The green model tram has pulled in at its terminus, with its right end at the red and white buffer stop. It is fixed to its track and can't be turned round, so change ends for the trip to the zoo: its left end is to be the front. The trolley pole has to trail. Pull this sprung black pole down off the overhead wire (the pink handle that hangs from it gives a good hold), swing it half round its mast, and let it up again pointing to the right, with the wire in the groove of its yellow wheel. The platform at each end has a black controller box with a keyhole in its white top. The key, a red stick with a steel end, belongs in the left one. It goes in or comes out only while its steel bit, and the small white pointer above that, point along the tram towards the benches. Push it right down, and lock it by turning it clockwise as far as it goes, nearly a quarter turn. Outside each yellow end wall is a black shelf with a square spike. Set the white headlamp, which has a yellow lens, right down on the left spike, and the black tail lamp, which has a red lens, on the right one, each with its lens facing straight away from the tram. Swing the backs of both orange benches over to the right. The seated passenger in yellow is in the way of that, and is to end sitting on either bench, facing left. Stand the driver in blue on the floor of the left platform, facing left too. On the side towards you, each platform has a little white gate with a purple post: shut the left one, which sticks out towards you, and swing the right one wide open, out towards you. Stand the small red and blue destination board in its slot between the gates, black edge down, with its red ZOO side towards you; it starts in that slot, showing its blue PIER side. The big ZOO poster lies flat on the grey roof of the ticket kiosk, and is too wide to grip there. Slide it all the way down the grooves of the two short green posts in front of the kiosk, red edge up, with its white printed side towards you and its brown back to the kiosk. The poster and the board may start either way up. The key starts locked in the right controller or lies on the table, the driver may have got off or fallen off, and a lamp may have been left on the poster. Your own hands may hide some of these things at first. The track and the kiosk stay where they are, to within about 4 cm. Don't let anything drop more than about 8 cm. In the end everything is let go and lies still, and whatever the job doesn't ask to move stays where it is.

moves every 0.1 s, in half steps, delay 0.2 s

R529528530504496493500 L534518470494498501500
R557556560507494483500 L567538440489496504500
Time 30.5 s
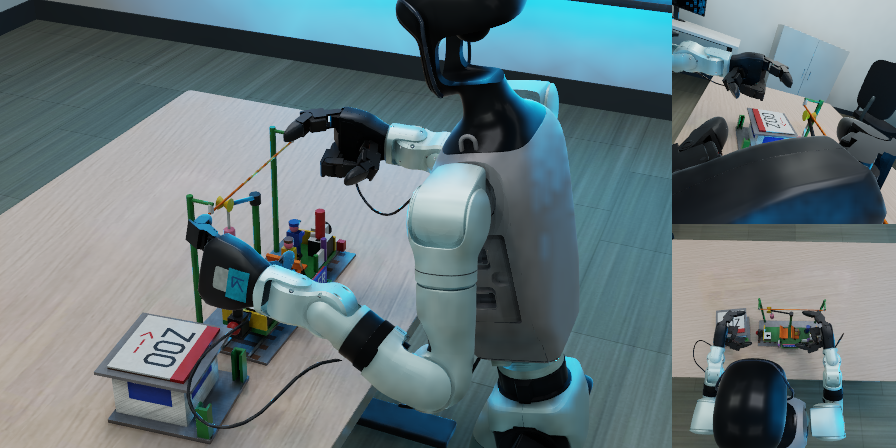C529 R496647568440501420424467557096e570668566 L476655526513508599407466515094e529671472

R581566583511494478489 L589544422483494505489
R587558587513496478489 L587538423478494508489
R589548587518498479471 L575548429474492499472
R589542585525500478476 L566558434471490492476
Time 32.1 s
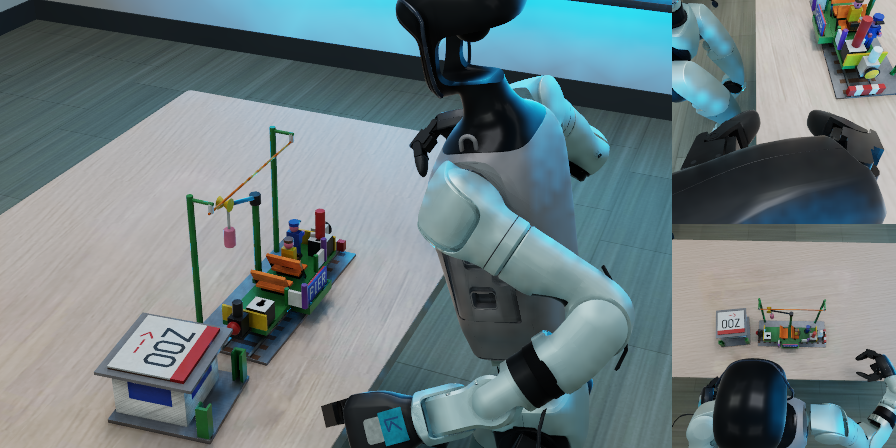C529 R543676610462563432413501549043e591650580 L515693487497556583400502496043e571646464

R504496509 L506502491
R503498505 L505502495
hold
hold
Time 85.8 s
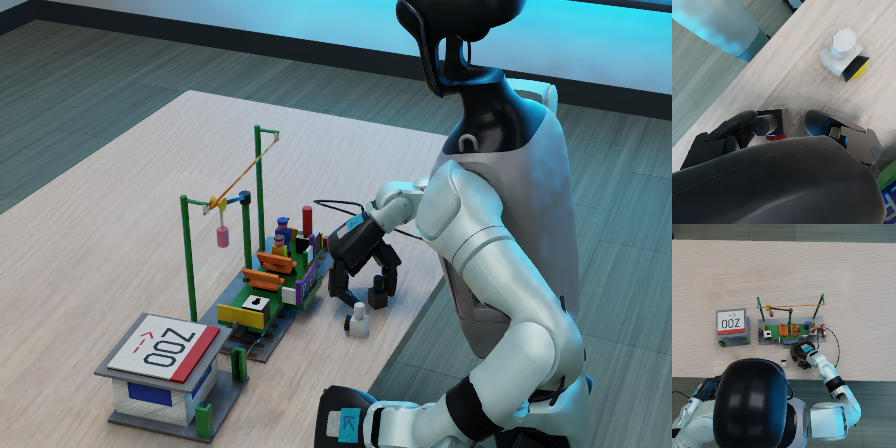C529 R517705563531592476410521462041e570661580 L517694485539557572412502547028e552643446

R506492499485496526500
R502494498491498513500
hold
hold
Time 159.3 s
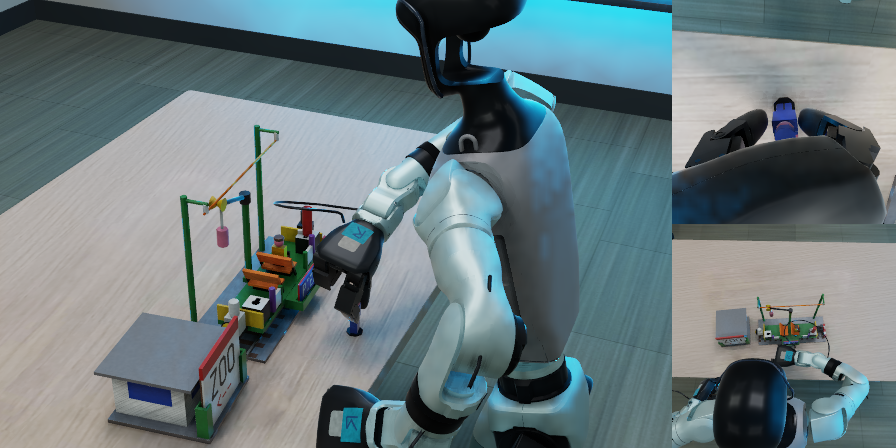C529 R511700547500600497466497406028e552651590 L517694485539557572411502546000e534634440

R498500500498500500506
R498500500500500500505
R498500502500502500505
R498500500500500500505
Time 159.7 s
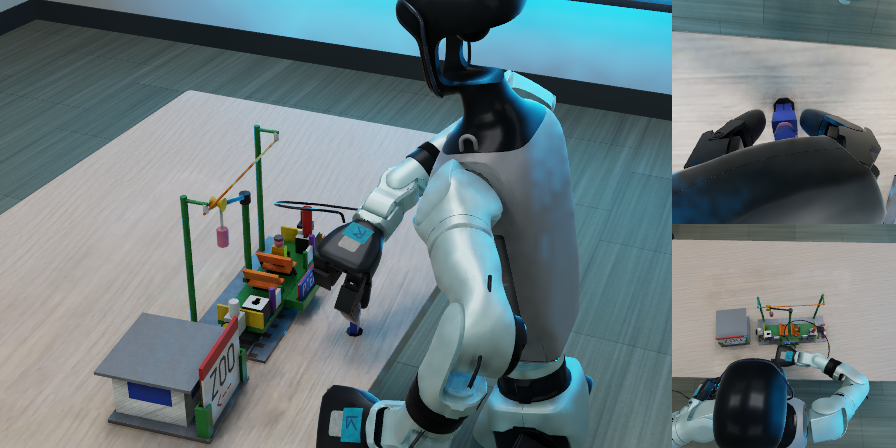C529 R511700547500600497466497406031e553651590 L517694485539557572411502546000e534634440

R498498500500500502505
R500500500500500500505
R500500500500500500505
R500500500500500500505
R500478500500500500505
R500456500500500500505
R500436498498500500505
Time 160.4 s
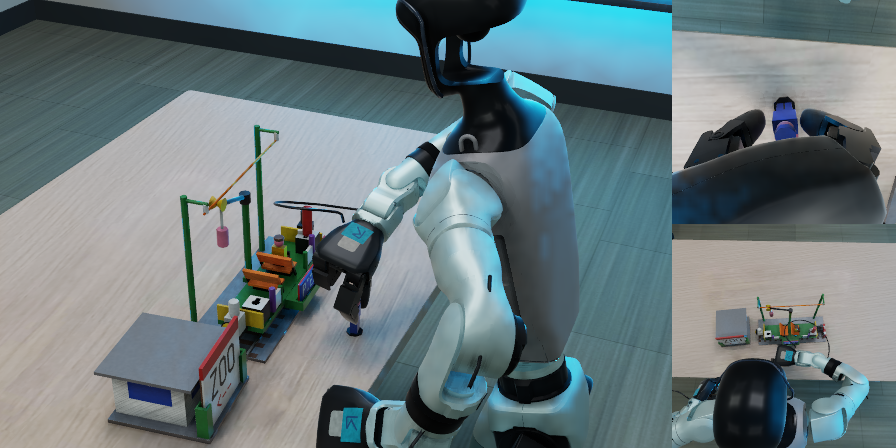C529 R511700547500600497466497406032e553650590 L517694485539557572411502546000e534634440

R499432496498500502505
R516444489498500502505
R532454484
R521472496502518498500
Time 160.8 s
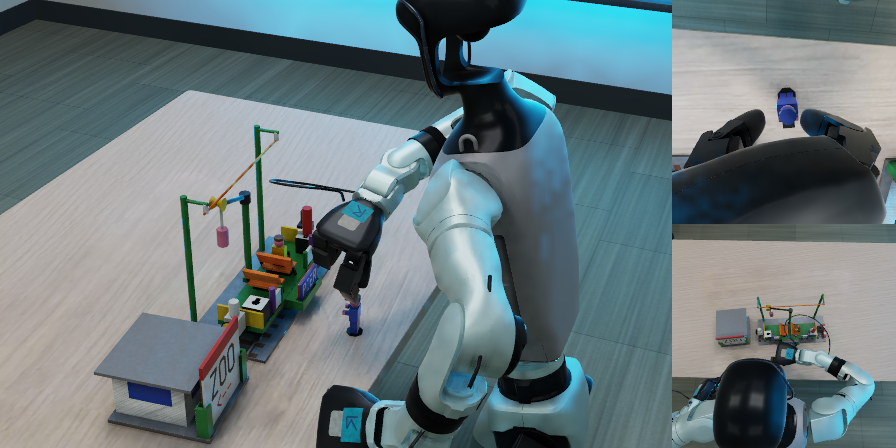C529 R511692548499600498466498406032e553647592 L517694485539557572411502546000e534634440

R500482510506532499500
R466488536509556498500
R446488555511570498500
R436486567509580498500
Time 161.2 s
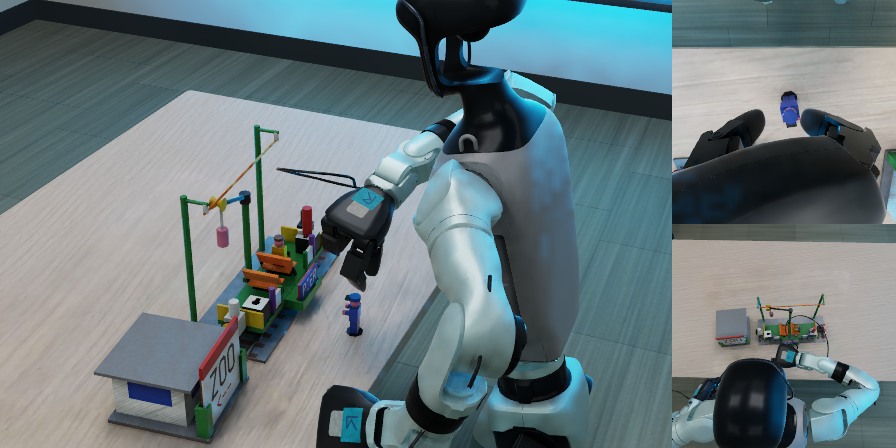C529 R514686547499600500459500409032e557646594 L517694485539557572411502546000e534634440

R440484568505582497500
R445482573500584498500
R449482573496584497500
R453480574492584500500
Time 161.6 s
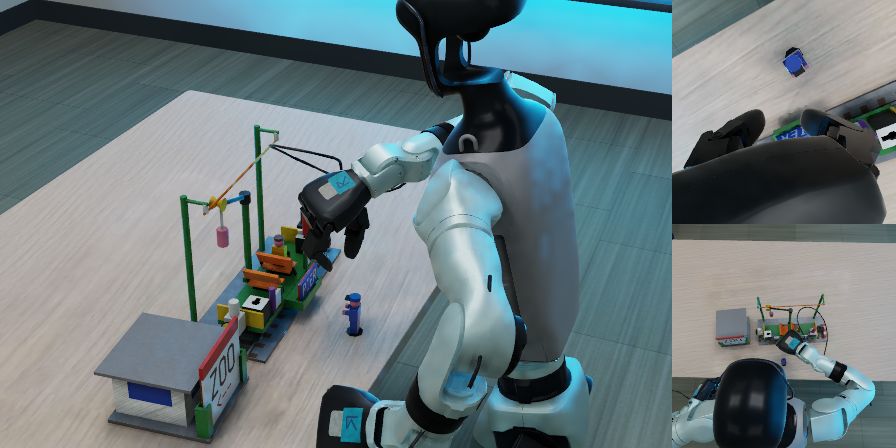C529 R503683557503600504421505438032e556649592 L517694485539557572411502546000e534634440

R455480571489584502500
R459480561489572504500
R465482552491562506500
R474488540493548505500
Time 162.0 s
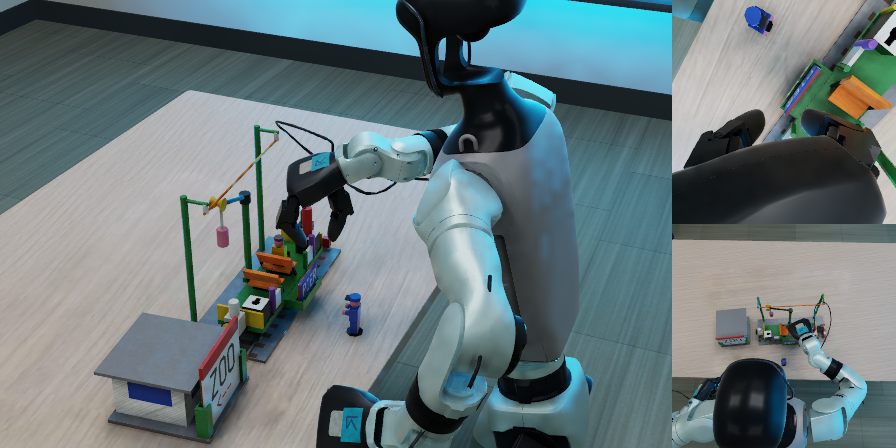C529 R494681567505600496402504481032e553653588 L517694485539557572411502546000e534634440

R476492530493538505500
R475494522495532505500
R474496517495532505500
R473496513495530507500
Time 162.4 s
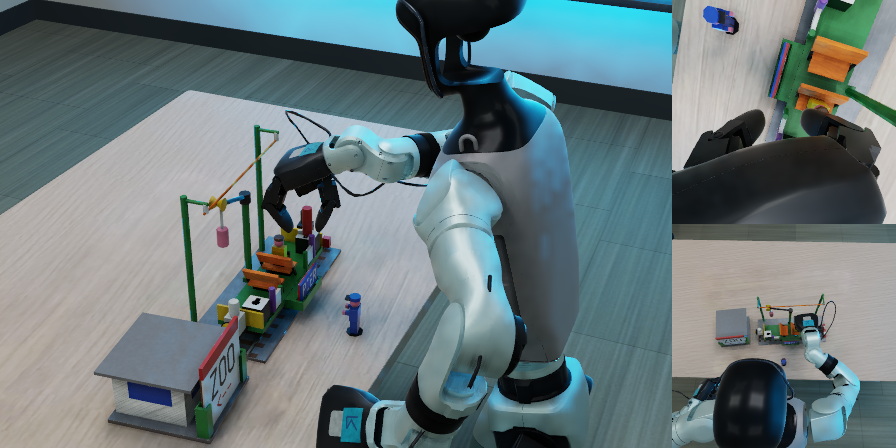C529 R489679572502599488400503508032e549655585 L517694485539557572411502546000e534634440

R471496511495528505500
R470496508497526505500
R468496506497524505500
R480500506499516504500
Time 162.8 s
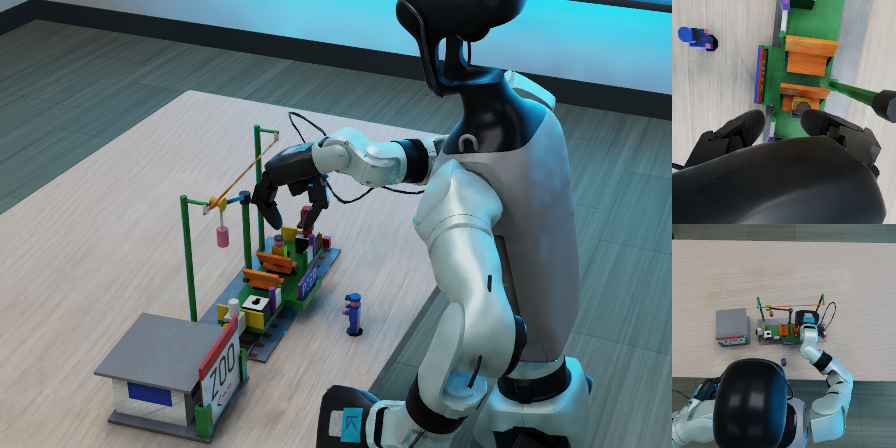C529 R485679572498599483403501523032e545656582 L517694485539557572411502546000e534634440

R491498506504508503500
R495496507505504503500
R495494503
R496496501
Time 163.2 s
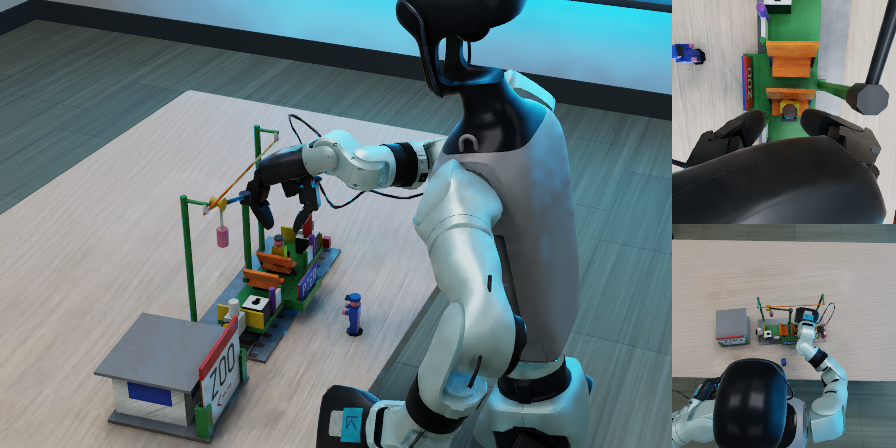C529 R482679573495598481405501533032e542656580 L517694485539557572411502546000e534634440

R495494503
R498496502
hold
hold
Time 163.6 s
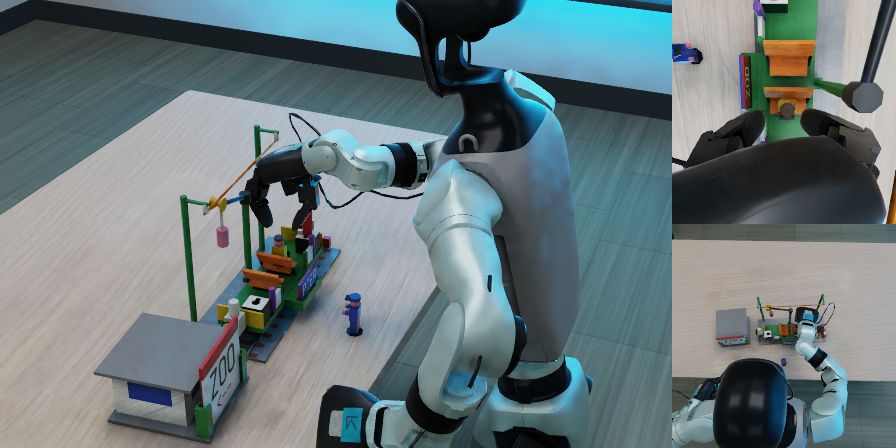C529 R481679573493598482406500533032e541656579 L517694485539557572411502546000e534634440

hold
R496518497
R495532495500498500500
R499534496
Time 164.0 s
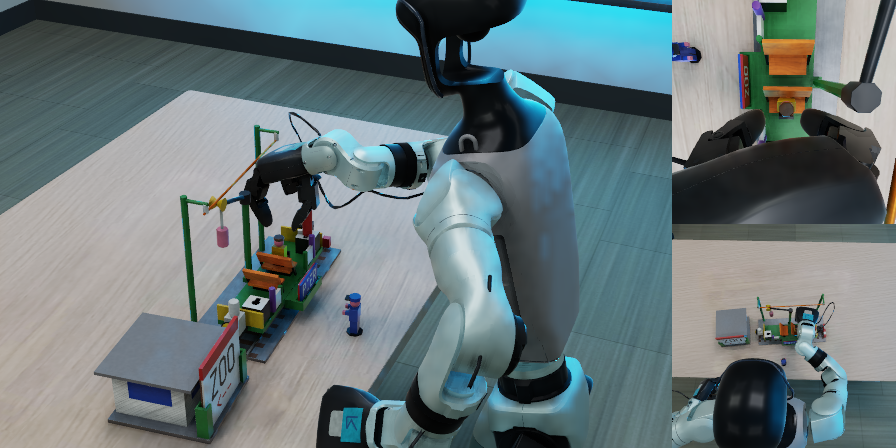C529 R481679573493598483406499533032e541656579 L517694485539557572411502546000e534634440

R501532496
R501530496
R501532494
R503524496
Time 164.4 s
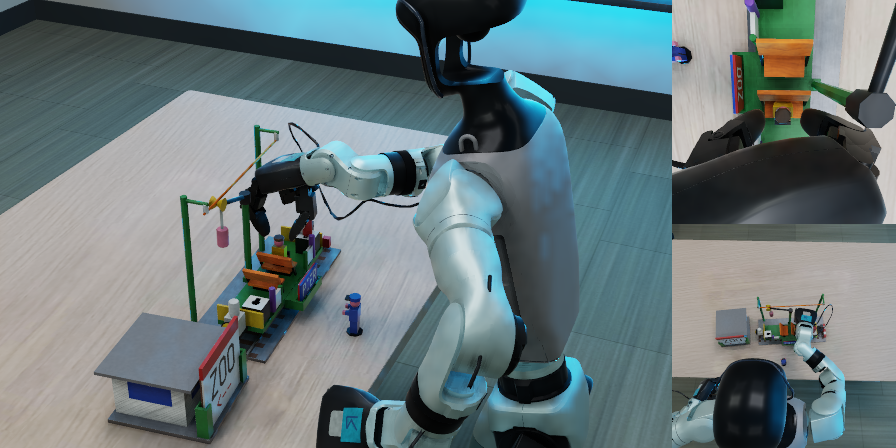C529 R480683572492598484406498533032e542658577 L517694485539557572411502546000e534634440

R501522496
R501520496
R503524495
R503524495
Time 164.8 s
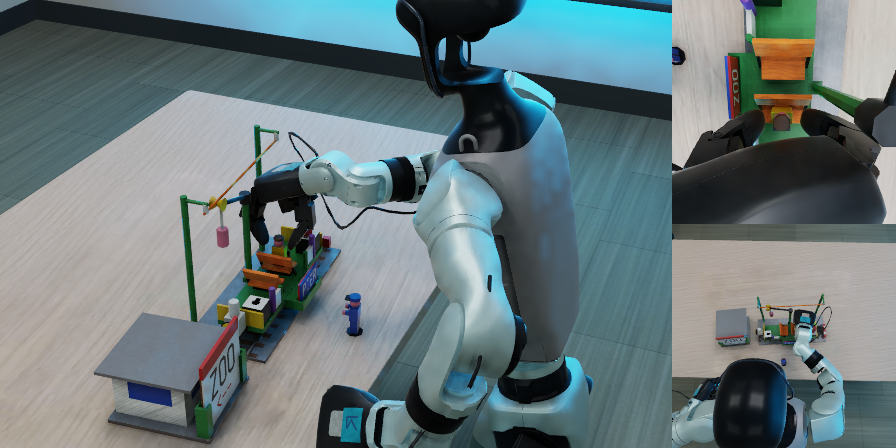C529 R480687572492598485406498533032e542659576 L517694485539557572411502546000e534634440

R503522495
R503516496
R505510497
R505506497
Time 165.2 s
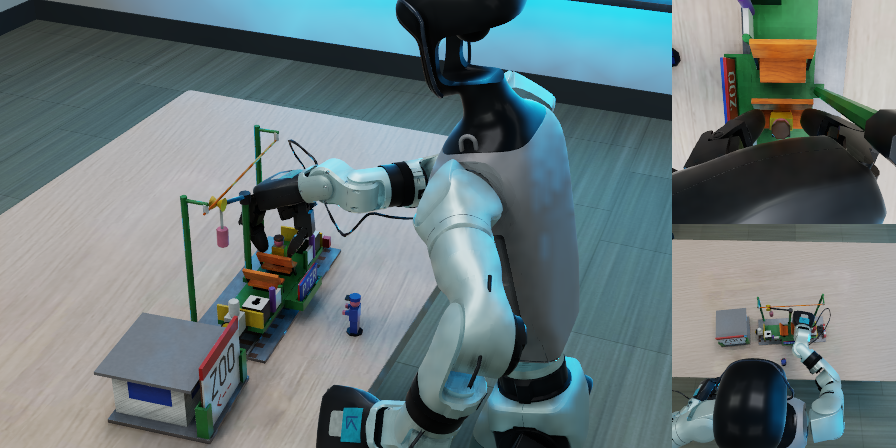C529 R479689572492598485406498533032e542660575 L517694485539557572411502546000e534634440

R505506497
R505506495
R505506497
R503504496
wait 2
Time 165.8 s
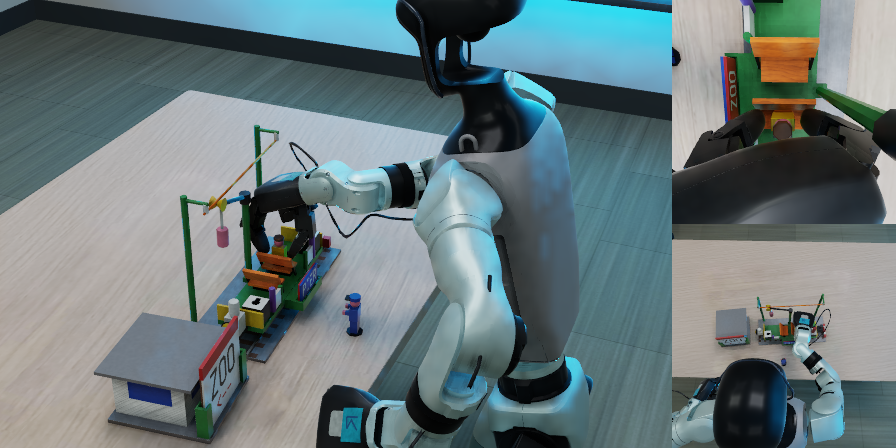C529 R480690572493598484406499533032e542660574 L517694485539557572411502546000e534634440

hold
R500500498500498500466
R500500500500498500466
R500500500500498500475
